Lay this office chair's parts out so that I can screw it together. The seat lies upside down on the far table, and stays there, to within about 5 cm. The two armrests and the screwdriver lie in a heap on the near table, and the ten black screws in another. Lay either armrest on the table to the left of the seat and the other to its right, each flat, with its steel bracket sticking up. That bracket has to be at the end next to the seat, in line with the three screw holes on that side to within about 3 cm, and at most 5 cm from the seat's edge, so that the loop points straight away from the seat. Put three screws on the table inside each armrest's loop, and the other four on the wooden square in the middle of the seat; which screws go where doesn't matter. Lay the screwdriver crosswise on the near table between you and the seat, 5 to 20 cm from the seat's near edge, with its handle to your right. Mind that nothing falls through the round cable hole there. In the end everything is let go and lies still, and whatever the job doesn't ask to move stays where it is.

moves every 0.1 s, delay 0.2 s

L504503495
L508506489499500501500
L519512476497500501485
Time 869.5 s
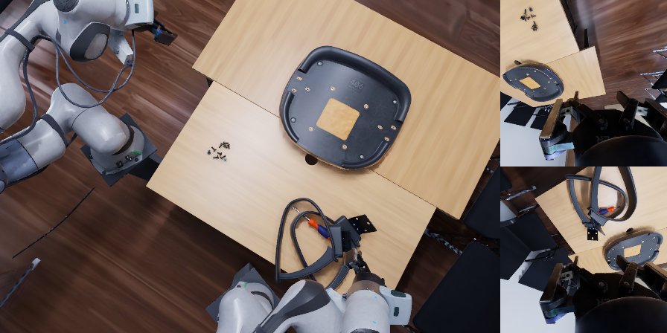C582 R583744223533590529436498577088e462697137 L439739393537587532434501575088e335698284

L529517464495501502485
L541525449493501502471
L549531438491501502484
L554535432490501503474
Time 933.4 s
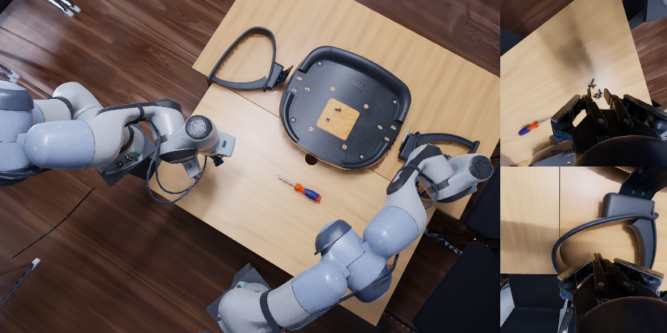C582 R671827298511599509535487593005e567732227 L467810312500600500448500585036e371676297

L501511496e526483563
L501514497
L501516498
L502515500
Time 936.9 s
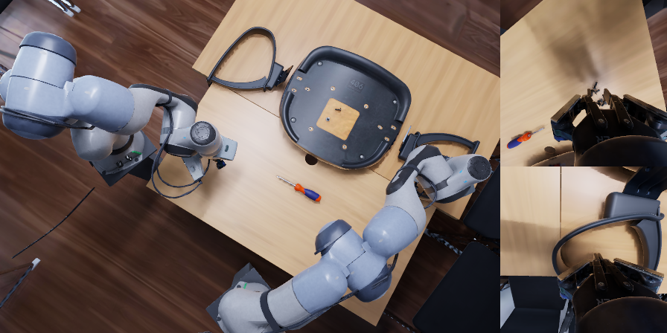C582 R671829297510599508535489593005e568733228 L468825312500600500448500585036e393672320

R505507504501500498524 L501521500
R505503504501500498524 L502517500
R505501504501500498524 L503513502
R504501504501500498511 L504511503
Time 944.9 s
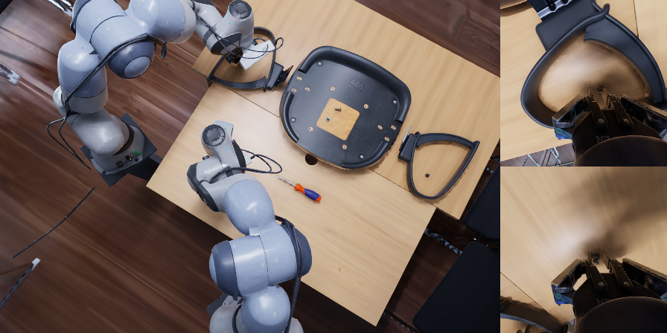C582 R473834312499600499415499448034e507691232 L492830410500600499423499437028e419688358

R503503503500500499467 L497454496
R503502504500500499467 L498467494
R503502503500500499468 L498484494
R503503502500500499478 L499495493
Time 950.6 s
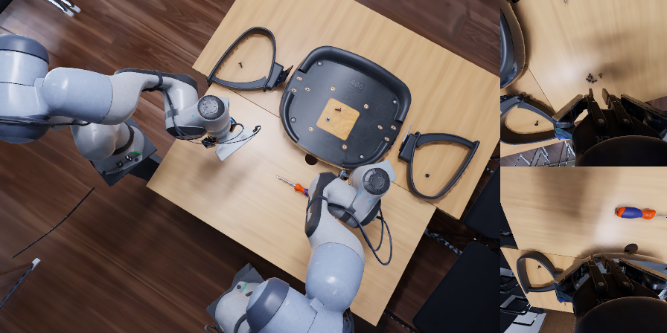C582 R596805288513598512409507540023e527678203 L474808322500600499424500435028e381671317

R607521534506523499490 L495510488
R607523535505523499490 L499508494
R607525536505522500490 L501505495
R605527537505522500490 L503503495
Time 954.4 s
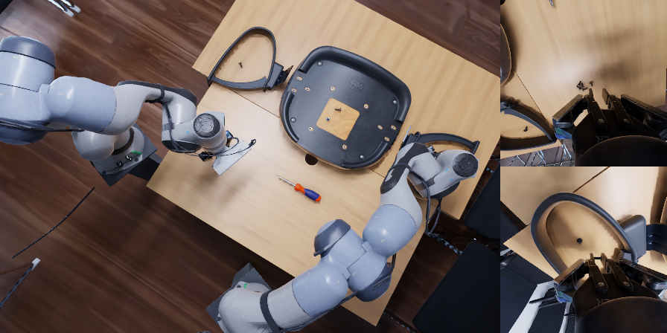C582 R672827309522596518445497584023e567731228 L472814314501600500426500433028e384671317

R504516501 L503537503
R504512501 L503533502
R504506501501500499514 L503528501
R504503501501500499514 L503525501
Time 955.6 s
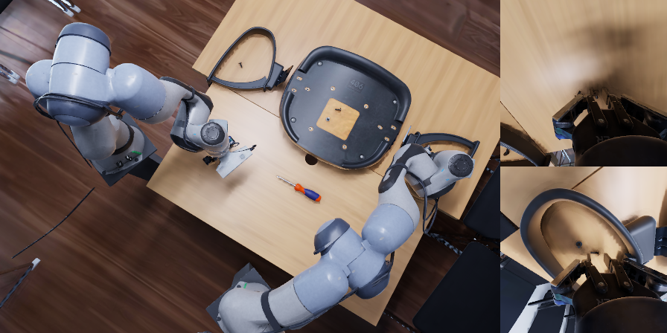C582 R673831310523596519445497584037e567733229 L472835315499600500426500433028e409676328

R434436496496500504500 L501504499499501499475
R416438493495500505500 L500505499499501499487
R403443489495500506500 L500503499499501499487
R397448485495500506500 L500500499499501499487
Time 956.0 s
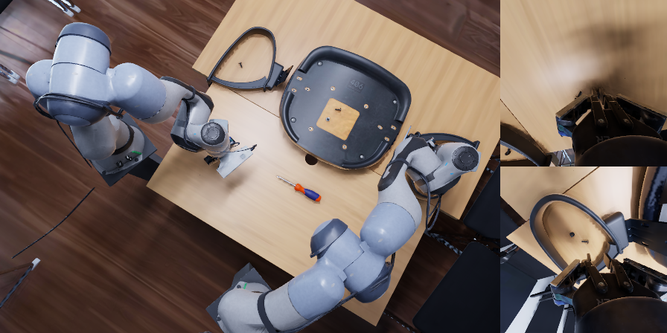C582 R667814314524595520445496584037e562722228 L473835315500600500426500433014e410676328

R394455482495500506500 L500493499
R394459481495500506500 L500486500
R393467482495500505500 L502472507499499499490
R392472483495500505500 L504458517500498499490
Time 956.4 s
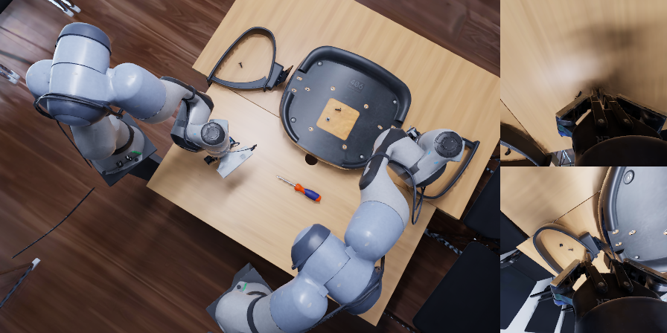C582 R642799317520596518446496584037e548702225 L473835314500600500426500433014e409676328

R392480484495500505500 L510456541502494499490
R392486484495499505500 L515459559503491499490
R392491485495499504500 L520469577503486499490
R393495486496499504500 L524479587501483499490
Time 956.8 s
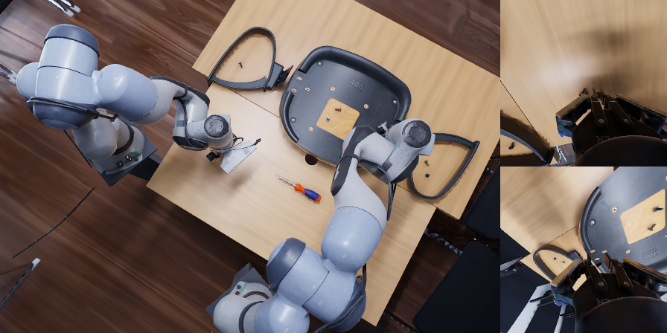C582 R613791318516598514447497585037e534688220 L476827318499600498429498429014e403674326

R392497487496499504500 L527488592500482500490
R393497487496498504500 L528494593500482500490
R394497486496498504500 L531499591499483501490
R396496486496498503500 L533502589499483501490
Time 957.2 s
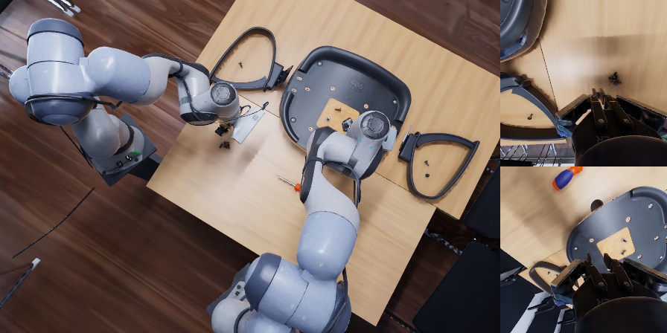C582 R584790320513599511448497585037e524682214 L483820343501600501444501417014e400673329

R398497486496499503500 L534502588499483502490
R399497487496499503500 L535501589499482502490
R400500487496498503500 L535500585500482502490e534522534
R402502488496498502500 L534499582500483501490e533523531
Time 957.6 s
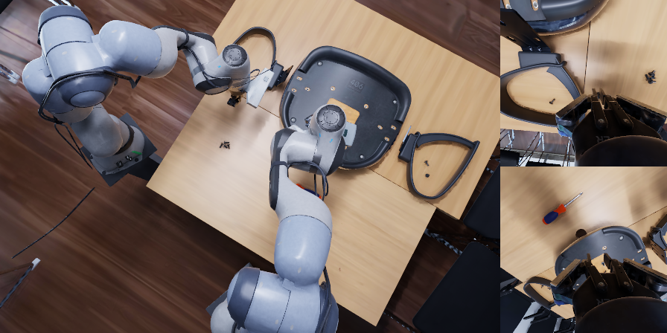C582 R554790322508599508449497586037e517679211 L491818370501600500461501408014e407677339

R403507488496498502500 L530503571500485501490
R405511488496499502500 L528506558499487501490
R407516488496499502500 L522518537499491501490
R409521490496498502500 L517527523499494500490
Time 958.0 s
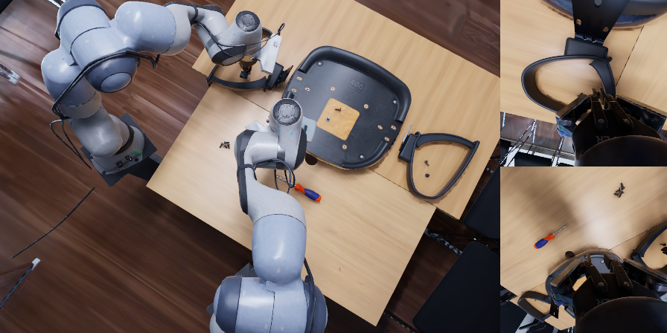C582 R524791323505600506449498586037e511678210 L499818396501600501478501403014e415682349

R412527493496498502500 L511529510498496500490
R414531495496498502500 L508525504
R422531499497498502500 L507515502
R429529503498498502500 L506505502
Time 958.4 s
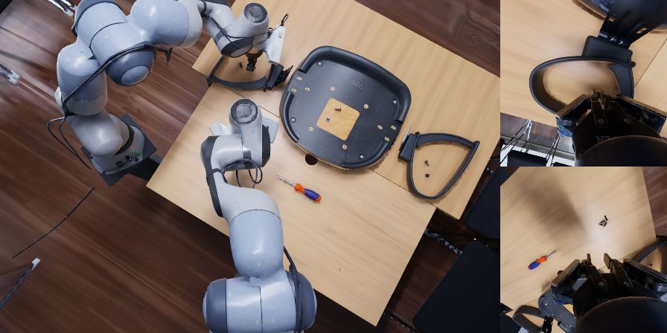C582 R497796321502600503449499586037e506679213 L502825403499600500484500401014e422688354

R444528504 L505499502
R457528504499498501500 L505497501
R474525502 L504497501
R485522501 L503497501
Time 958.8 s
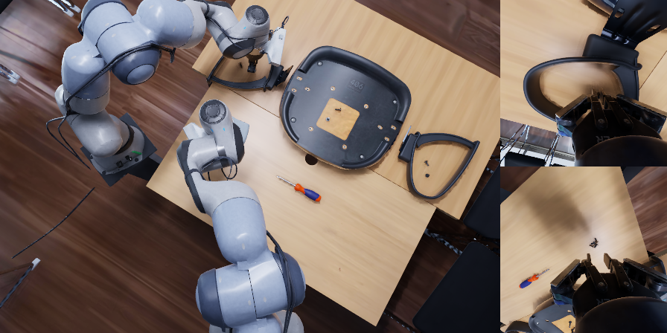C582 R476804322500600501450499586037e502682219 L503828403498600500485499401014e424690356

R492514499 L503498500
R495507498 L503498500
R495502497 L503498500
R496500497 L503498500
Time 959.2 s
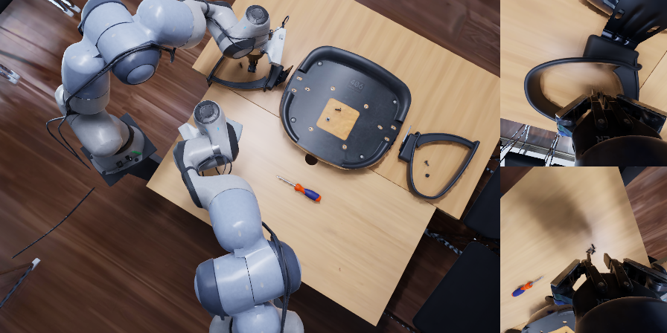C582 R472811323499600500450500586037e501685224 L503828403499600500485499401014e424690356

R496500497 L503498500
R496500496 L503498500
R496500496 L502498500
R496500496
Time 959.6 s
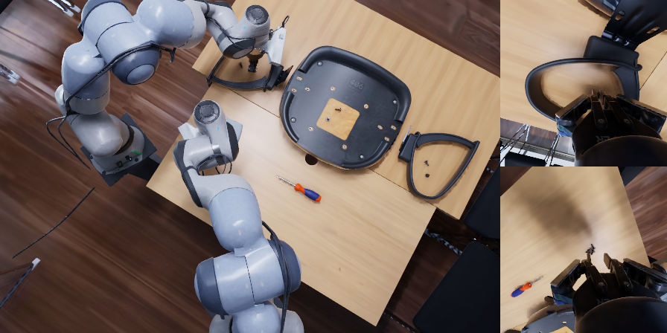C582 R472811323499600500450500586037e501686224 L504828404499600500485500401014e424690356

R496501495
R496501495
R496501495
R496501495
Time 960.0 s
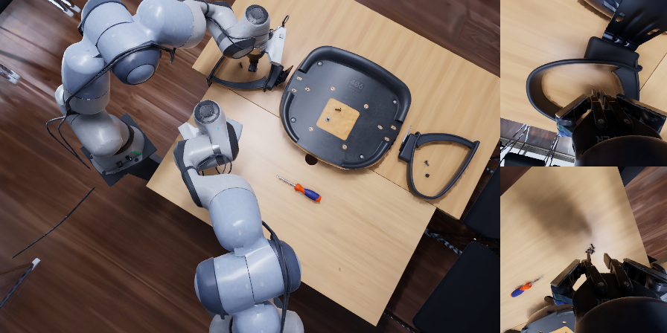C582 R472811323499600500450499586037e501686224 L504828404500600500485500401014e424690356

R496501495
R496501495
R497501495
R499501496
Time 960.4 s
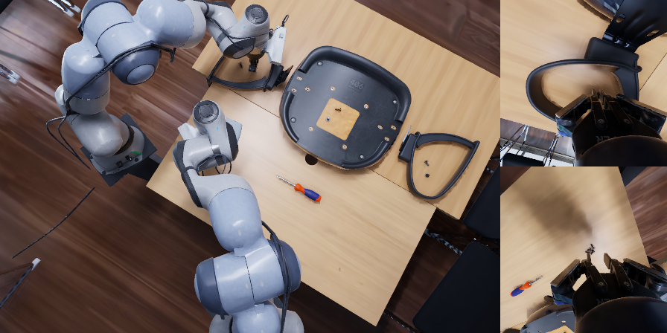C582 R472811323500600500449500586037e501686224 L504827404500600500486500401014e424690356

R501501496
R502500498
R502500498
R502499499
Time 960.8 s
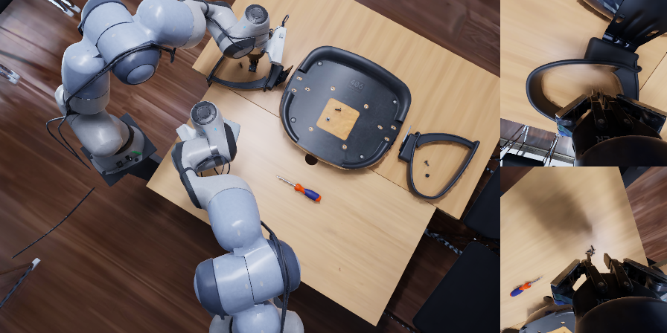C582 R470811322500600500448500585037e500686224 L504827404500600500486500401014e424690356

R502499499
R502499499
R502499499
R502499499
R502499499
R501499499
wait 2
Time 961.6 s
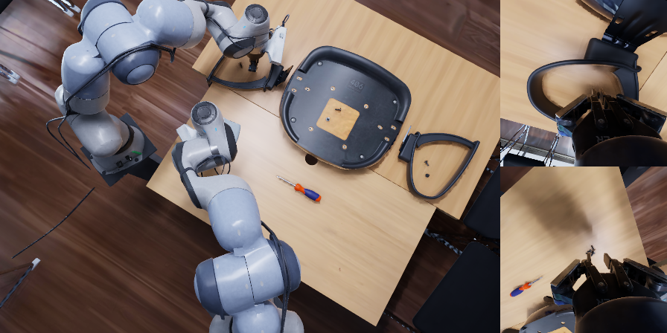C582 R471811322500600500448500585037e501686224 L504827404500600500485500401014e424690356

hold
R500508499 L499507499
R500518500 L499514499
R500527500 L499519499
R499534502 L500523500
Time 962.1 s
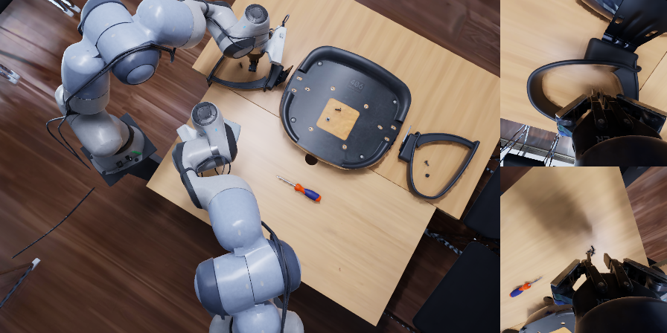C582 R471812322500600500448500585037e501686224 L504827404500600500485500401014e424690356

R499537504 L501523501
R499538505 L502521501
R500536505 L503516501501500500515
R502533506 L503511502501500500515
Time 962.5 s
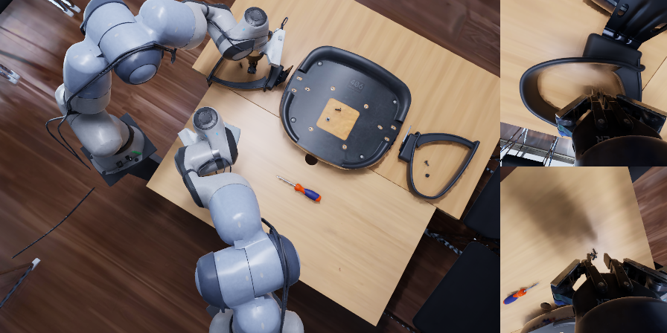C582 R470820321499600500448499585037e501688227 L503831403500600499485499401014e425691356

R502529506 L504508502501500499515
R503526506 L504507502501500499505
R502521507 L503499502
R502518507 L502492502
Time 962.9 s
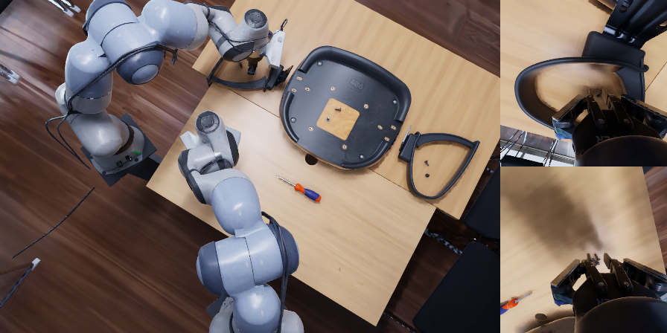C582 R470829321499600500448499585037e501692232 L503832403500600499485499401028e425692357

R501515507 L502473502
R501513508 L502456501
R501511508 L500447500
R501509508 L499444499
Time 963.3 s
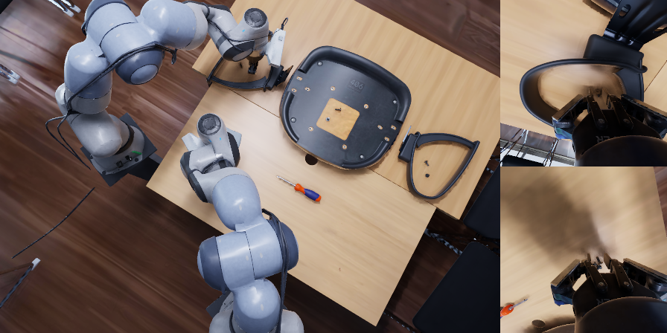C582 R470833321498600500448499585037e501694234 L504830404501600500485500401028e424691356

R501507508500501498464 L498456498
R501506509500500498464 L498469497
R501506509500500498465 L499486497
R501506508500500498482 L499497497
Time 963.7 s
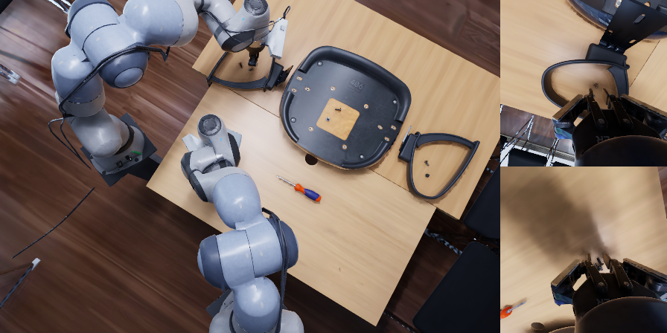C582 R470835320498600500448499586027e501695235 L504814404501600501485501401028e418685352

R501506508500500498495 L499503497
R501506508500500498495 L499504497
R501503508500500499495 L499504497
R501501508 L500503498
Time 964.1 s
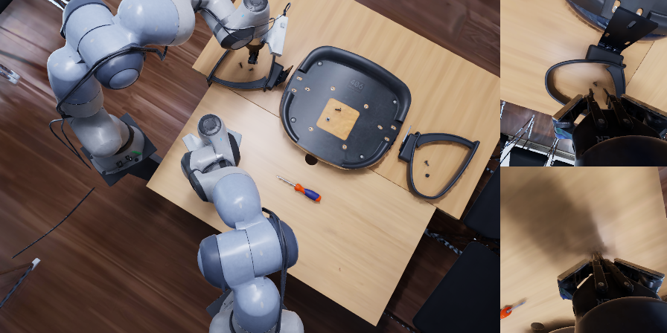C582 R470835321498600500448499586006e501695235 L504811404501600501485501401028e417684350

R501493508 L501503499
R501485507 L501502501
R501472506 L501502502
R502460503 L500502502
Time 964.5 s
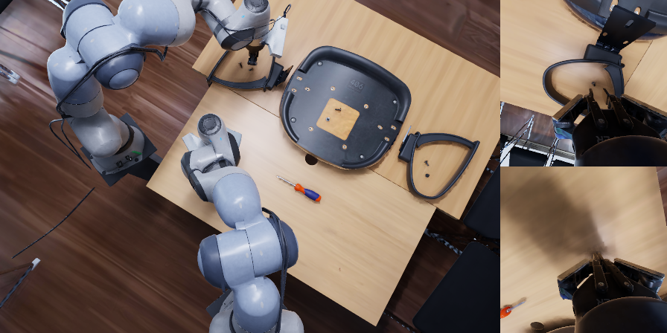C582 R470834321498600501448499586006e501695235 L504811403501600500485501401028e417684350

R501452500 L501502502
R500448498 L501502502
R499454496 L501502502
R498462495 L501502502
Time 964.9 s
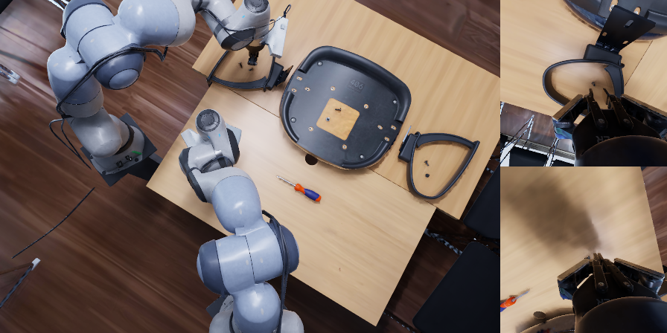C582 R471826324500600502448498586006e501692232 L504811403501600500485500401028e417684350

R498476494497500501495 L501502502
R497487494497500502495 L501502502
R497494494497500502495 L501501502
R497497495497500502495 L501500502
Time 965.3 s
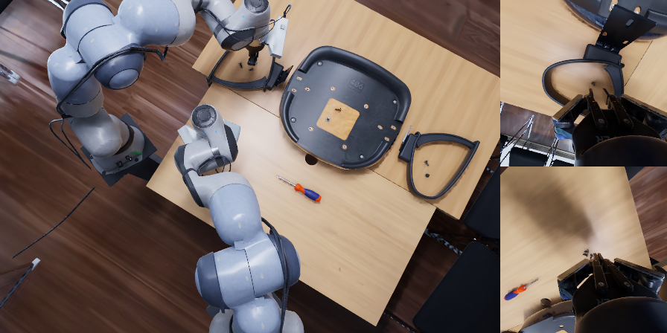C582 R471816324501600503449498586006e501688227 L504812403500600500485500401028e417684350

R497497495497500502495 L502500502
R497497495497500502495 L502499502
R497497495497500502495 L502499502
R497497495497500502495 L502499502
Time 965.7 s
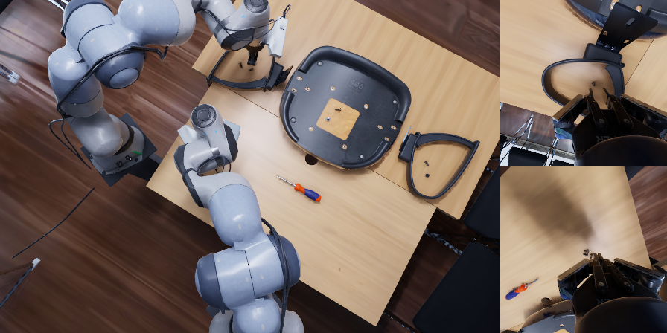C582 R471815324501600503449499586006e501687226 L504812403500600500485500401028e417684351

R497496496497499502495 L502499502
R498496498 L502499502
R499496500 L502499502
R499496501 L502499501
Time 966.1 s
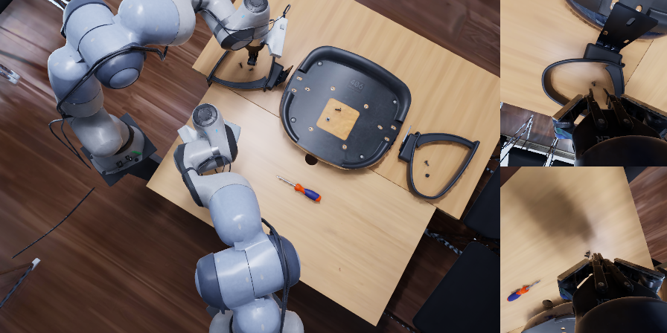C582 R471816322500600500449500586006e501687226 L504812403500600500485500401028e417684351

R499496501 L502500501
R499496502
R499497502
R500498501
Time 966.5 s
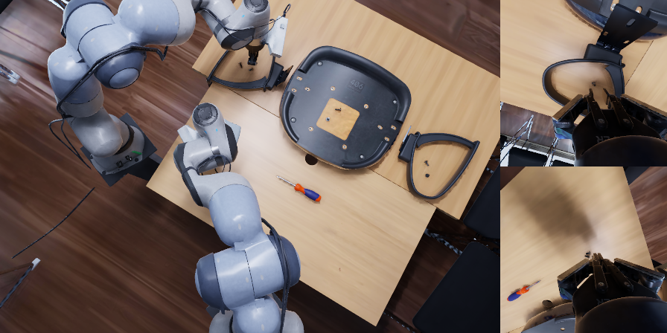C582 R471815322499600499449500586006e501687226 L504812403501600500485500401028e417684351

hold
hold
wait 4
R507498497501501499495
R514498494501502499495
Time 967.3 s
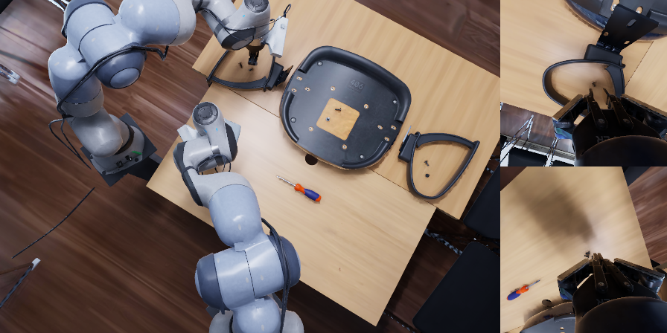C582 R471815323499600499448500586006e501687226 L504812404501600500485500401028e417684351

R532495486501505499495
R547494478502508498495
R567491469503511498495 L498499494500505500500
R580489462504513498495 L496498487500511500500
R589488457504515498495 L491497473500522500500
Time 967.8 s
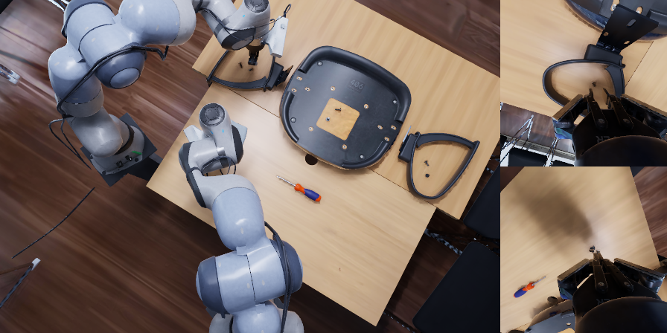C582 R479814321501600499453501588006e502685223 L504812403501600500485500401028e417684351

R592488455505515498495 L484496461500532500500
R592489456505515497495 L475494447501542500505
R590491457506515497495 L469490438502549500505
R589493460506515497495 L464487431502555499505
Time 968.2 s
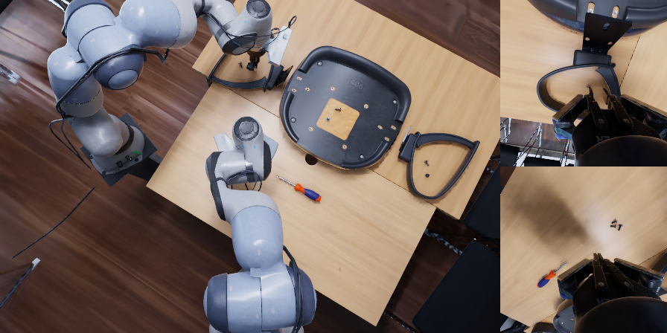C582 R505810311504600501466500594006e507679213 L505813396500600498464498407028e416683349

R589495463506515497495 L461486429503558499500
R591497466505514497495 L459486429503559498500
R592499469505514497495 L459487430503559498500
R593500474505514496495 L460488429503559498500
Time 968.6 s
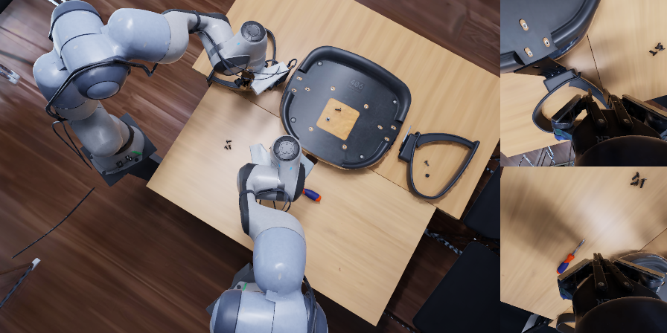C582 R533808300506600504483497598006e512675203 L500811376499600497420497440033e410678342

R594501478506514496495 L462488428502558497500
R595502483506514496495 L464488430501556497500
R596503488505515496495 L465488433501554497500
R598506497505515497495 L468490441502548497500
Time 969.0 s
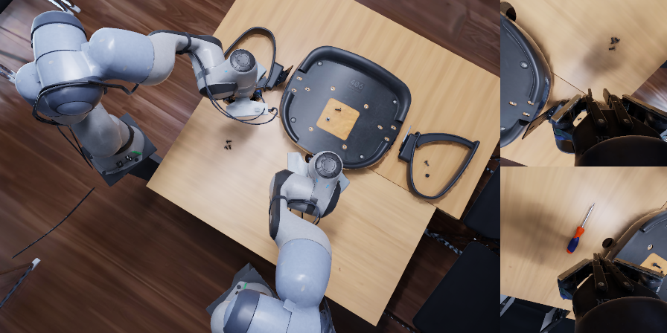C582 R562806292509599507499493600006e517675200 L492810354498600498400498497033e401674332

R600509505505515497495 L471492448502543497500
R603512513505515497495 L475498460501535497500
R605515517504515497495 L479503469501528497500
R606518521504515497495 L484508482501517497500
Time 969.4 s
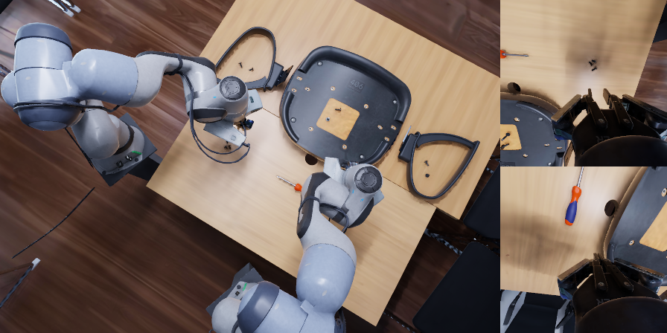C582 R589804287512599511515487598006e523676202 L486808336497600499411498545033e394672324

R607520522504514497495 L488511491500510497500
R607522523503514498495 L491507496500505497500
R607523523503514498495 L493504499500503498500
R608525525503515499495 L494502498
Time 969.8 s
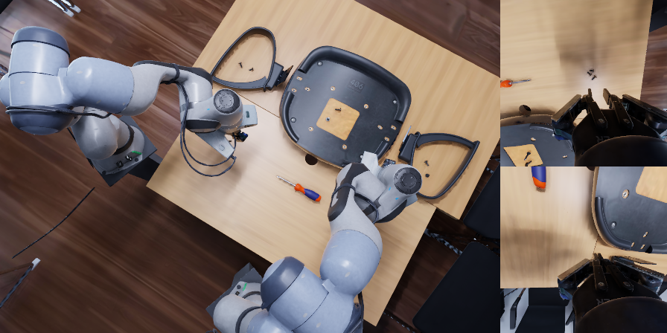C582 R618804291516598514530481594006e533684211 L483810330498600500420499560033e392672322

R608526527504515499495 L495501498
R607528527504514499495 L495501498
R605530528504515498495 L495501498
R596533526504514498495 L495501498
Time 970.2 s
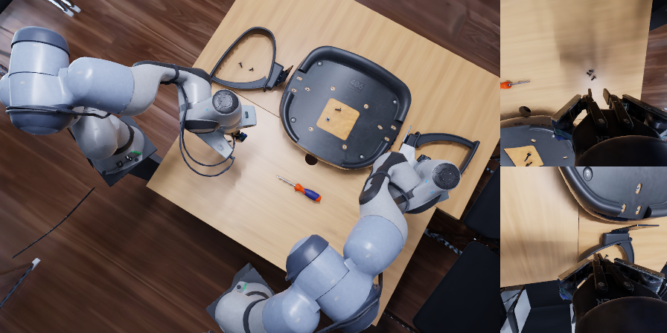C582 R647807296519597516543477587006e547697221 L482811330498600500421499561033e392672322

R587536524504514499495 L495501498
R566544519503511499495 L496500499
R549550515502508499495 L497499501
R531548510502506499495 L498497502
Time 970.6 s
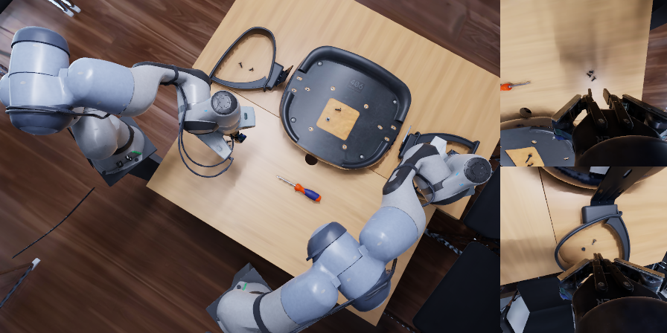C582 R671811302521596517552474581006e561717227 L482812329499600500421499562033e392672322

R520541506502505499495 L499496502
R513528503502504499495 L499496501
R511517500502504499495 L499496501
R510510499502504499495 L499496501
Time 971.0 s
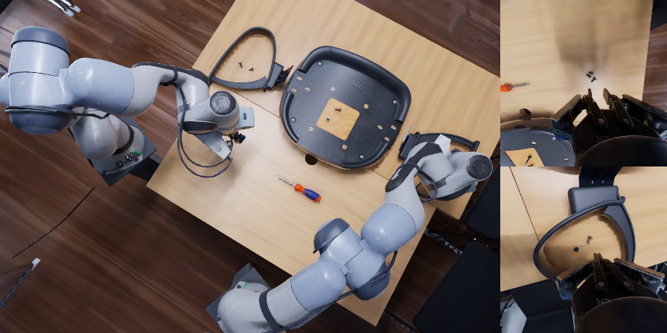C582 R678822305522596517554473580006e567733229 L481812329499600499422500562033e392672322

R510509497502504500495 L499496502
R509511496501505500495 L499496502
R508513496501505500495 L499496502
R508514495501504500495 L499496501
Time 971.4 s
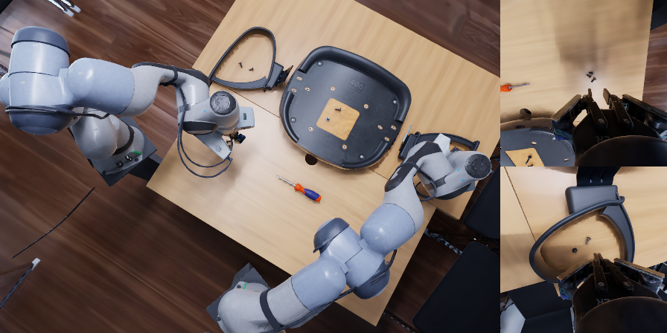C582 R679822306523596517554472580006e567735229 L481812329499600499422500562033e392672322

R508515495501504500495 L499496501
R508515495501504500495 L499497501
R508515495501504500495 L498497501
R508515495501504500495 L498498501
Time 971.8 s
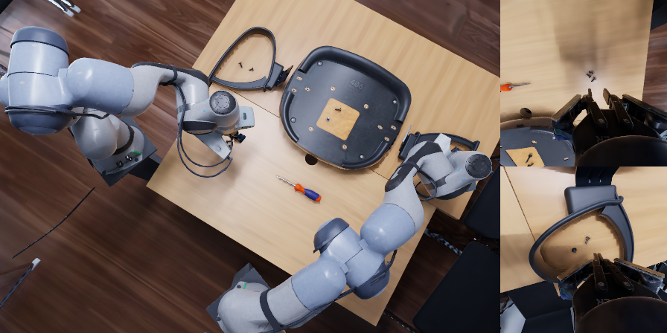C582 R679822306523596518554472579006e567735229 L481812329500600499422500562033e391672322

R508515495501504500495 L499498501
R507513496501503500495 L499498501
R506509499 L499498501
R505504501 L499498501
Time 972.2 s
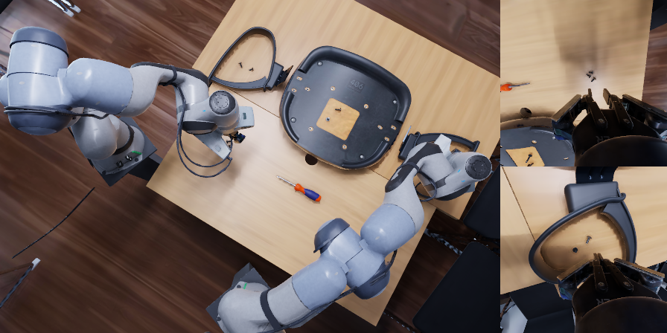C582 R680824305523596517556473578006e568736229 L481812329500600499422500562033e391671322

R503500502 L499498501
R502498503 L499498500
R501498502 L499498500
R501498502
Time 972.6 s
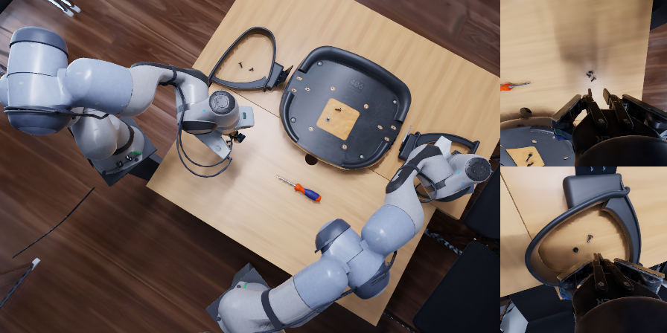C582 R681826304523596517557472578006e569738228 L481811329500600499421500562033e391671322

hold
hold
hold
hold
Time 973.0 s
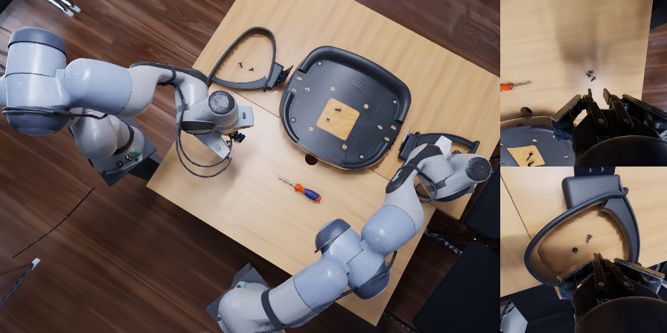C582 R681825305523596518557472577006e569738228 L481811329500600500421500562033e390671322

hold
hold
hold
hold
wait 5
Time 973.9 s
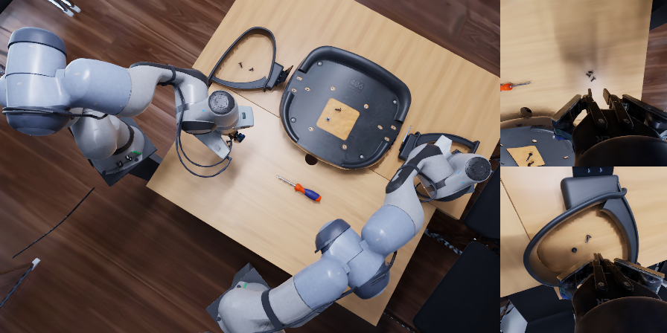C582 R681825305523596518557472577006e569738228 L481811329500600500421500562033e390671322

L500509499500488500500
L500519499500476500500
R500507499 L499528498500462500500
R500514499 L501536497500453499500
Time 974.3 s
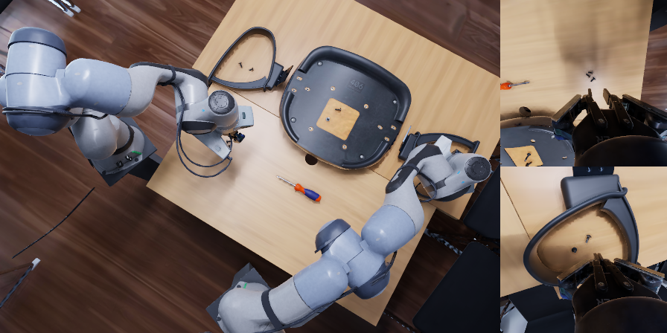C582 R681825305524596518557472577006e569739228 L480811329499600500418500558033e391671322

R500518500 L503542496500453500500
R500520500 L504544498501456500500
R500516501 L506543500501471500500
R501511501 L507541500500484500500
